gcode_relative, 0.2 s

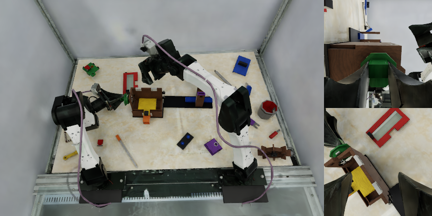R 422 85 222, 46 67 -58, 75 -64 -14, 75. L 385 229 105, 60 -80 -1, 2 1 100, 27. Camera -194 7 963, 51 2 -86, -2 -100 -4

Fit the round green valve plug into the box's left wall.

T1 G91 G1 X0.0 Y0.0 Z0.0 A0.0 B0.0 C0.0 S74.9
T2 G91 G1 X0.0 Y-3.0 Z0.0 A0.0 B0.0 C0.0 S0.0
